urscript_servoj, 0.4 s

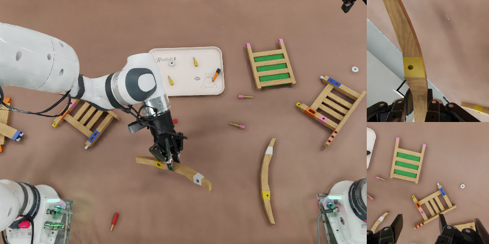R joints 8 -15 3 -113 -2 96 -8, 464 -437 428, -3 -7 -100, 37 -93 5, 56. L joints -27 21 -27 -128 -49 115 -77, 111 53 137, -80 -26 -54, 57 -62 -54, 22. Camera -82 7 1034, 35 2 -94, -1 -100 -2
servoj([0.1391, -0.2659, 0.0507, -1.9730, -0.0301, 1.6836, -0.1452]) # right
rq_move(86) # right
servoj([-0.4797, 0.3708, -0.4689, -2.2381, -0.8627, 1.9995, -1.3459]) # left
rq_move(188) # left

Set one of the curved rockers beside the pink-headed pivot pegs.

servoj([0.2197, -0.3702, 0.1145, -2.1474, -0.0594, 1.7929, -0.2665]) # right
rq_move(145) # right
servoj([-0.4435, 0.4713, -0.4422, -2.1460, -0.9634, 1.9257, -1.5199]) # left
rq_move(254) # left
